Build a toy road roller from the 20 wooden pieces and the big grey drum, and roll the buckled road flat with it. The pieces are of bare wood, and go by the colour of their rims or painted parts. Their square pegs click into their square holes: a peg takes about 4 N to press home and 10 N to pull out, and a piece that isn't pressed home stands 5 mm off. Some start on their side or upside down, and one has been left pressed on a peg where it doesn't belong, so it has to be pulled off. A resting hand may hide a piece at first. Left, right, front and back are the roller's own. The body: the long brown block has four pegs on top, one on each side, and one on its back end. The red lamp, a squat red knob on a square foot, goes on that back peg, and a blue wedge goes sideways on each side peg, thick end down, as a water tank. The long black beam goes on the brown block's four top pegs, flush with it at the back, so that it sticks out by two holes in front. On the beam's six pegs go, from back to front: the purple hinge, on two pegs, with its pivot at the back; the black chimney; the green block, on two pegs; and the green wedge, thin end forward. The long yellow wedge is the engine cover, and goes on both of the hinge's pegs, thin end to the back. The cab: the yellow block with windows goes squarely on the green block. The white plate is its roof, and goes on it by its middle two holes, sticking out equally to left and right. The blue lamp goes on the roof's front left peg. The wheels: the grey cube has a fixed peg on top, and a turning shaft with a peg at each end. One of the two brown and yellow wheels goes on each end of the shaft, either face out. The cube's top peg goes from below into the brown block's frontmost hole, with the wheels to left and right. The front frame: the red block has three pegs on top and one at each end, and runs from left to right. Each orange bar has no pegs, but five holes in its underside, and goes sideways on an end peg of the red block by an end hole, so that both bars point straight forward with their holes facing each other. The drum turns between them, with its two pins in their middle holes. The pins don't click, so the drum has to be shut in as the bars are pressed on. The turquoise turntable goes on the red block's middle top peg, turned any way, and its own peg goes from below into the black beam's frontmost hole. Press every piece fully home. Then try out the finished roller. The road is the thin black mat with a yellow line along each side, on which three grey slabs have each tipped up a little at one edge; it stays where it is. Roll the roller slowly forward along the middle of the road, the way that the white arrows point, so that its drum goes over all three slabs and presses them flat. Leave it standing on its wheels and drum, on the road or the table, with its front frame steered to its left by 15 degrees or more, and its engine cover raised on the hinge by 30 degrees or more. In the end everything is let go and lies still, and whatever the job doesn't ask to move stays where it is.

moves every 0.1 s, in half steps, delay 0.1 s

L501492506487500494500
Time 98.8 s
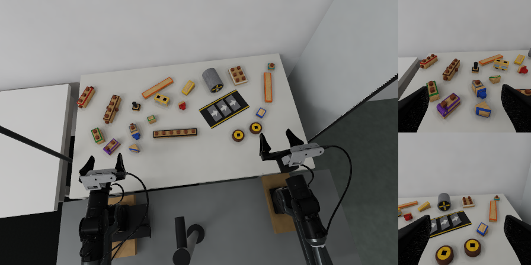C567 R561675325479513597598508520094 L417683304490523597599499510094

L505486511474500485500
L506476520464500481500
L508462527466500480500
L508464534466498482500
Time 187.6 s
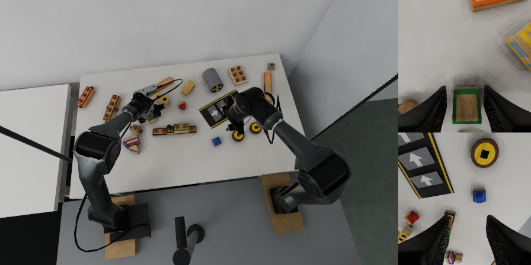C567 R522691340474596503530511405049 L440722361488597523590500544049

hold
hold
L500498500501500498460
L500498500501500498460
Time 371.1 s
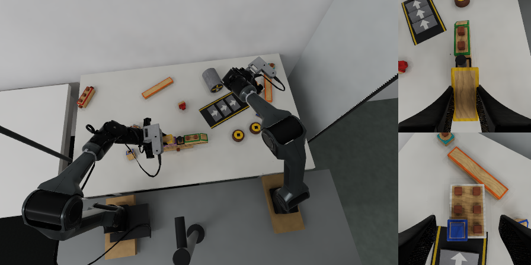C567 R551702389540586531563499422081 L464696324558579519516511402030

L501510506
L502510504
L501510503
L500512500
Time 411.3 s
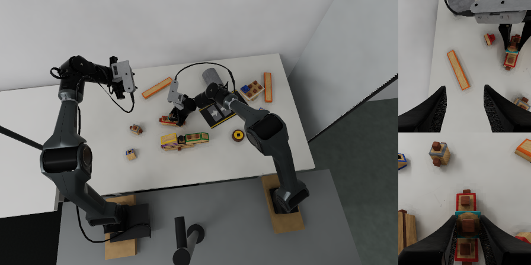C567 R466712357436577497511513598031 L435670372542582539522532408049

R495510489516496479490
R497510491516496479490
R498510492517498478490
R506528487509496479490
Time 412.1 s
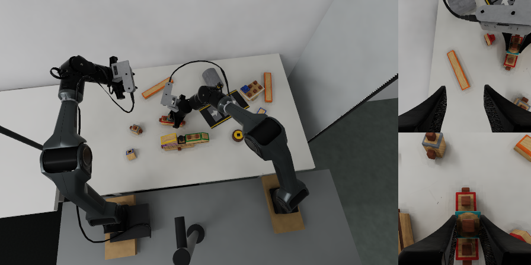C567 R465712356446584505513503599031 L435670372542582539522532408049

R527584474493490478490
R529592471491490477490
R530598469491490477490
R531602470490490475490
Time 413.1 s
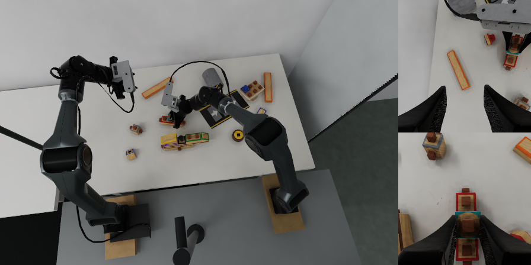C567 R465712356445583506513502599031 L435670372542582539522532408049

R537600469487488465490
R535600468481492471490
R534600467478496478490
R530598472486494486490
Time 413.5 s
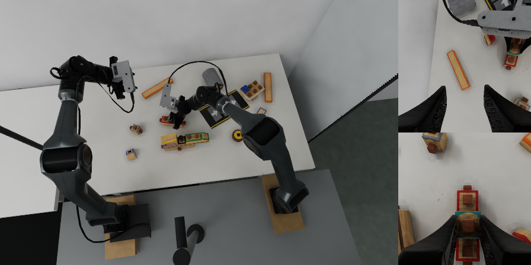C567 R466714355449586503512503599031 L435670372542582539522532408049

R525586476493490493490
R527586474494490487490
R528584473495494478490
R529584474495494475490
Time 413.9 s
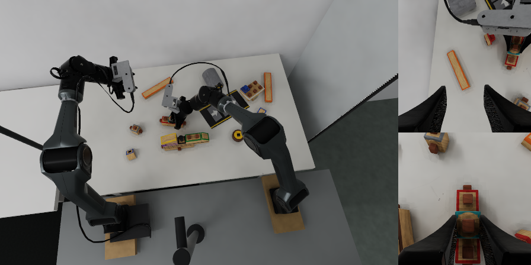C567 R466715355446584502510505599030 L435670372542582539522532408049

R528586475495494475490
R528584475494494477490
R528584475493494478490
R528584475493494478490
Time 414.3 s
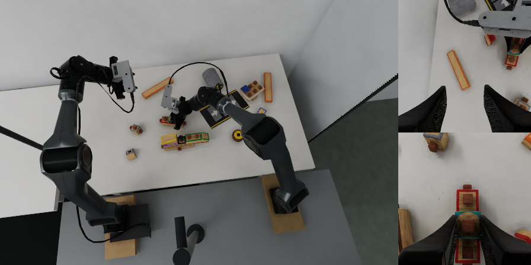C567 R466715355447585503511503599030 L435670372542582539522532408049

R528584475493494478490
R528584475493494478490
R528584475492494480490
R521558483494496487490 L507508500490488493500
R514534490497498491490 L516516498481478485500
R507512497499498497490 L517522497474468481500
R499490502501500503490 L519530496470466480500
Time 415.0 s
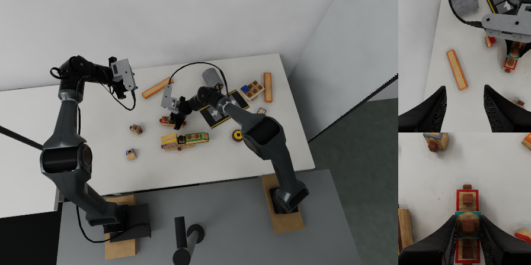C567 R466715355448585503511503599030 L435670372542582538530527409049

R500494500 L522534495470466480500
L522538495467468481500
R500498500500500500519 L522538495469468482500
R502498501501500498519 L523538494469466482500
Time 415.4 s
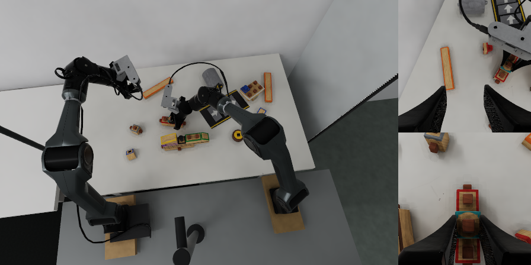C567 R466715355447585502511504599031 L438673371544583534550509414049

R512470501501500498516 L524536492468468484500
R523442501 L523536494468468484500
R522444503 L517528497476478489500
R535440523504504501500 L514528493478480490500
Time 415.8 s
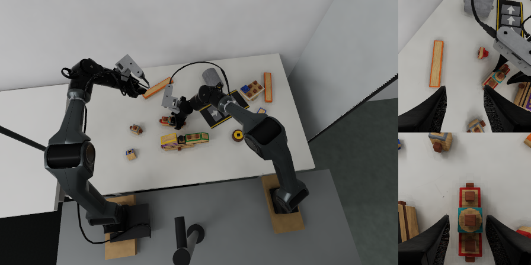C567 R468712354448585500510506599048 L440677370546584530565491425049

R546444543506510502500 L514528493478480490500
R549448549506512499500 L515528491478480490500
R557456559506516499500 L517528492477480492500
R559464563506516499500 L519528493477478492500
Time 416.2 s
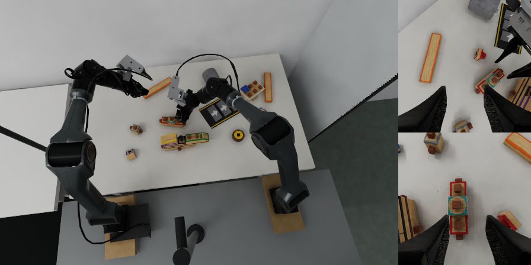C567 R474705359448585503515506599048 L442679369547584527573481435049

R559470563507516500500 L519528493477480492500
R560472566507518500500 L515528491477478492500
R563474568506518502500 L515530491477478492500
R561476564504518501500 L515530491477478492500
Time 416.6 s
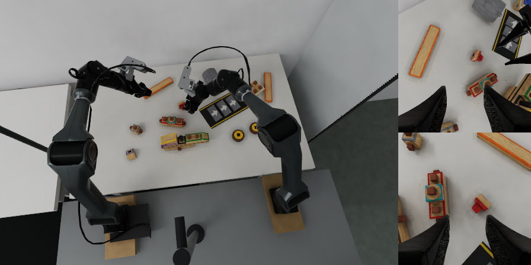C567 R484702368448585508524505597048 L444681368548584525580470448049

R565476562506518499500 L515528491477478492500
R567478561506520499500 L515528491474478492500
R565480557506518499500 L515528491476480493500
R570478558506520499500 L517528489476480493500
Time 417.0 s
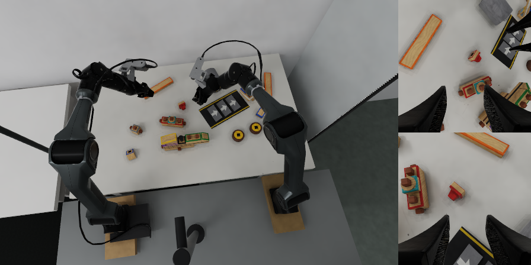C567 R494701377449585514534505594048 L446684368549585522585461463049

R572476557507520500500 L518526488476480493500
R570476553507518500500 L516528487476480493500
R547480538506512499500 L517530485471476493500
R523482523506506499500 L520534484469472492500
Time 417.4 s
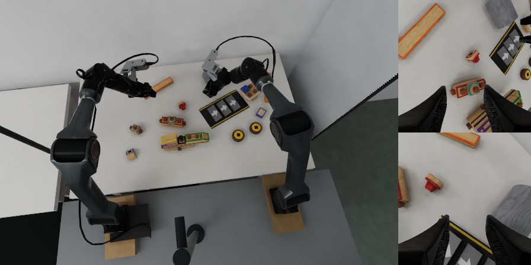C567 R505700385451585519543505590048 L447686367549585520587454480049

R507484512 L521536483465468491500
R503488507 L521536483465468491500
R503488507 L521536483465466491500
R502488508 L521534483464466493500
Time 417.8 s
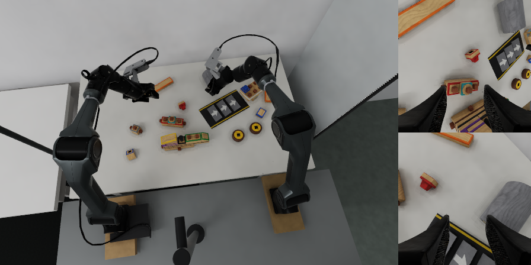C567 R507699387451585520544504590048 L450690366550585516585448504049

R502488508 L521534483464466493500
R501490506 L521534483466468494500
R501494503 L519534479464468496500
L519534479464468496500
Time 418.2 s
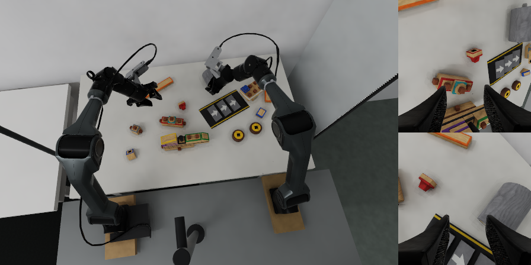C567 R507698387452585521544503590048 L452693365551585513579447530049

L519536479464466496500
L519536479464466496500
L517536478463466497500
L518536476463468497500
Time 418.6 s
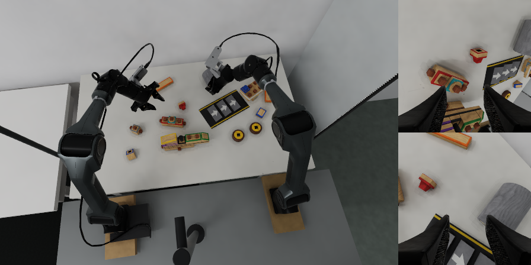C567 R507698387452585522545503590048 L455697363552585510568452555049

L518534476465470498500
L515532477468474498500
L514530478469476499500
L513528477471480500500
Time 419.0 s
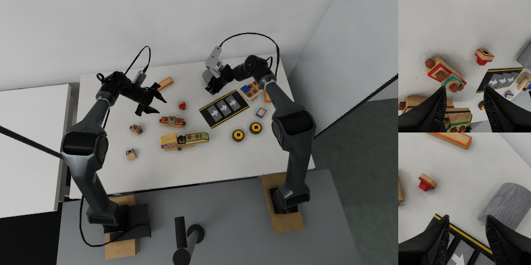C567 R507698387452585522545503590048 L457700362552585507554461575049

L513528477473482501500
L512526474476484501500
L512526474476484501500
L509526475476484501500
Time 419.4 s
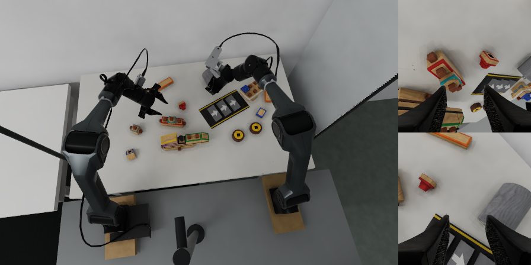C567 R507698387452585522545503590048 L458702361552585505544468584049

L511524476476486501500
L511524476476486501500
L512526474476488501500
L510524473477488502500
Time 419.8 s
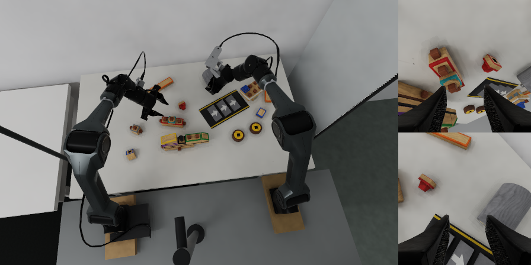C567 R507698387452585522545502589048 L459704361552585504534475591049

L510524473476488503500
L510524473476486503500
L510526473476486503500
L508526474476488503500
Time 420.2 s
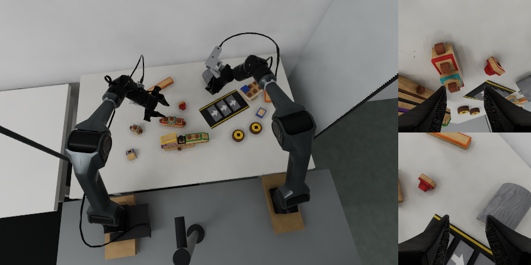C567 R507698387452585522545502589048 L461705360552586503524482595049

L506526473476488503500
L507526471476488503500
L507526471476488503500
L507526471476488503500
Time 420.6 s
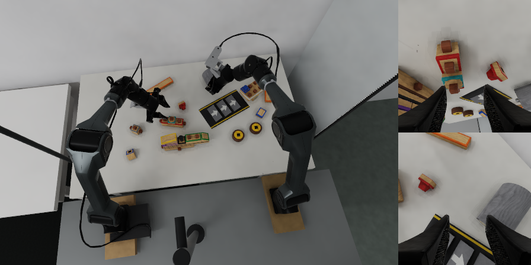C567 R507698387452585522545502589048 L461707359551586501513491599049

L506522473479494503500
L505518474483500503500
L504516476489504502500
L504514476489506502500
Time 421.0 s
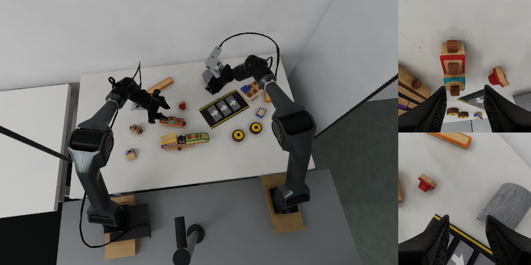C567 R507698387452585522545502589048 L462708358551586500507495600049

L504514476491508503500
L504512476491508503500
L503510478492506502500
L499508483492504502500
L498506489494504501500
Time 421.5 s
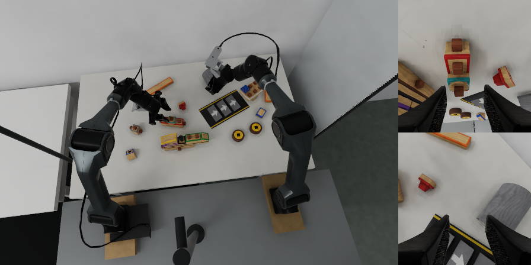C567 R507698387452585522545502589048 L463709357551586497509498600049

L497504493
hold
hold
hold
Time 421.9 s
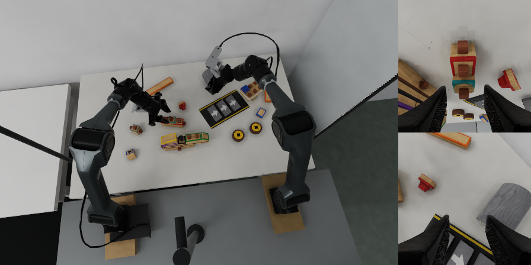C567 R507698387452585522545502589048 L462710355550586495510500599049

L507520500
L514536497
L515542495
L516540498
L515534503
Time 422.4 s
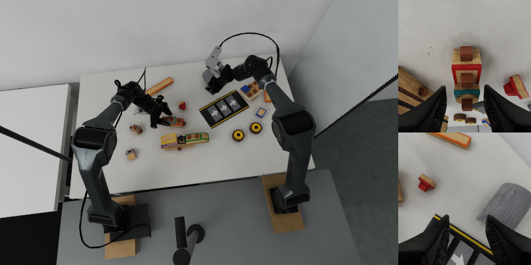C567 R507698387452585522545502589048 L464715354550587493512501599049

L514528504
L511524505
L509516504
L509514504
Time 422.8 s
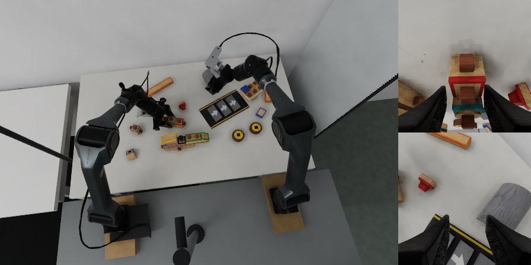C567 R507698387452585522545502589048 L465719354550587494512501599049

L509516504
L509518504
L508514503
L506510502
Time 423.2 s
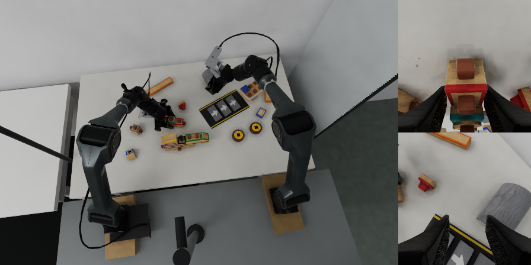C567 R507698387452585522545502589048 L466722354550587494512501599049

L506506502
L503504502
L503502502
L503502502
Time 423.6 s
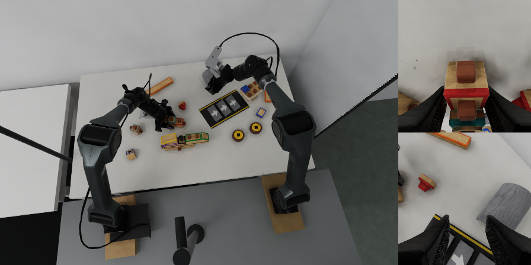C567 R507698387452585522545502589048 L467723354550586494512500599049

L503502502
L503502502501498498460
L502502501500498500460
L502500501500498500466
L502500501500500500470
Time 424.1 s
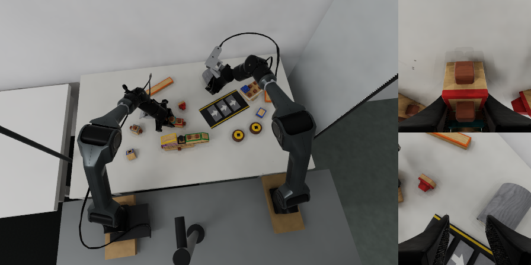C567 R507698387452585522545502589048 L467723354550586494511500599031

L500500500500500500470
L500500500500500500470
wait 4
R526498515496510499500
R552496530494520498500
R569494541492526497500
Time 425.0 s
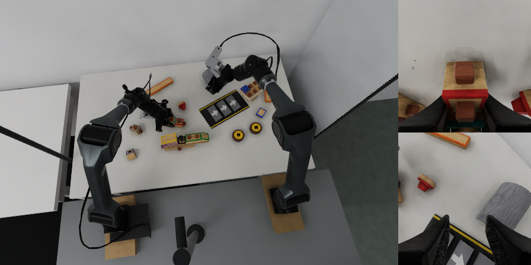C567 R508698388452585523547503588048 L467723354550586494511500599031

R580494543491530496500
R583496538489530495500
R577502532486528496500
R580504531486528496500
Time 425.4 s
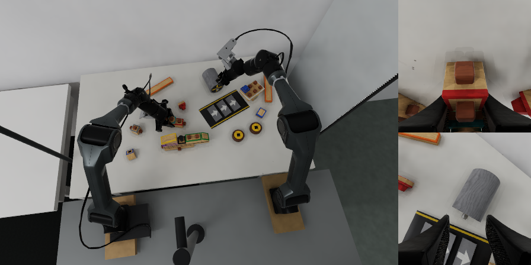C567 R522695396459587528563505578048 L467723354550586494511500599031

R584506532486528496500
R579508528487526494500
R585510527487528494500
R586510526487530494500
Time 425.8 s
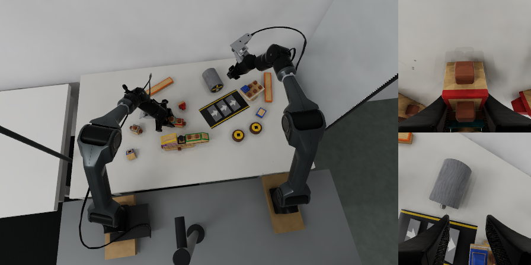C567 R533694401464589529573507568048 L467723354550586494511500599031

R581510522489528495500
R584512522489530495500
R588514522490532493500
R571516516490526493500
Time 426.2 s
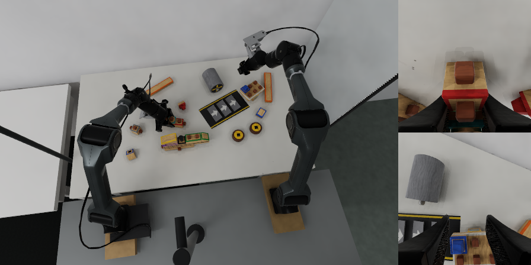C567 R546694405471591531585509553048 L467723354550586494511500599031

R571518516490528493500
R576522516488530492500
R581526515488536492500
R585530516488538492500
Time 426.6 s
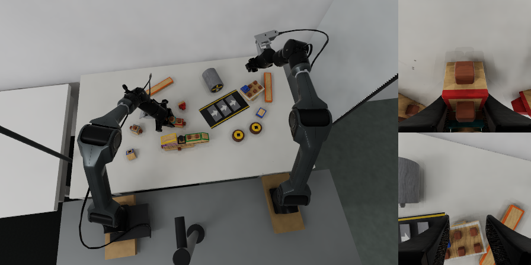C567 R555695407478593530591509540048 L467723354550586494511500599031

R578536516489538491500
R572542514491536489500
R551532510492524490500
R546532511495522489500
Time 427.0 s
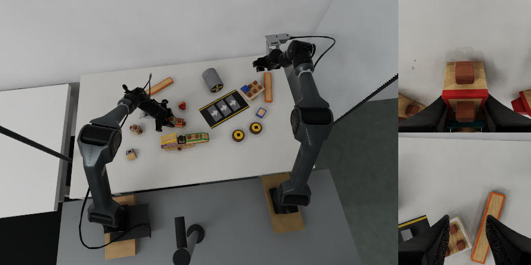C567 R566700409487595528598508517048 L467723354550586494511500599031

R544532513495522489500
R543532514496522488500
R542528513498520489500
R537522513501516488500
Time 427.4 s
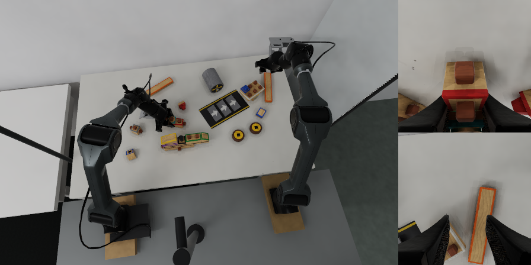C567 R570704409492596525600507507048 L467723354550586494511500599031

R534518513502512489500
R533518512501510488500
R532522509501510488500
R532522509499510487500
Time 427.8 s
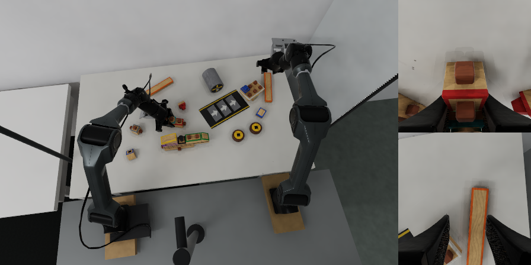C567 R572706410495597525600506499048 L467723354550586494511500599031

R529518510501508488500
R523514508501504488500
R519508508502502489500
R518504509504500491500
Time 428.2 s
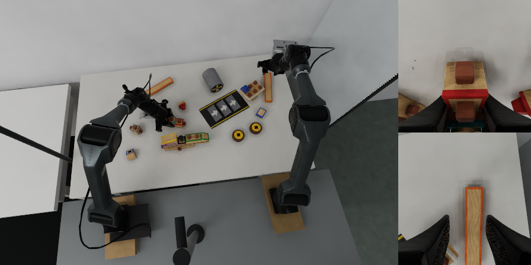C567 R574709411497597524600504494048 L467723354550586494511500599031

R516502508504498491500
R516504505502498489500
R516504505501498491500
R512504503500498493500
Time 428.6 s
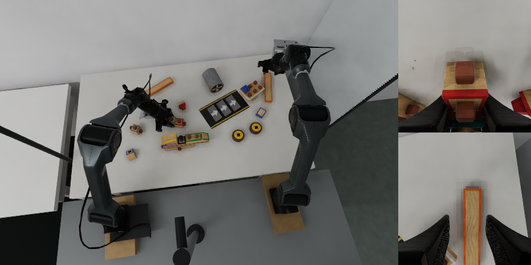C567 R575709411499597525600503494048 L467723354550586494511500599031

R508504503
R505500503
R502496504
R501496503
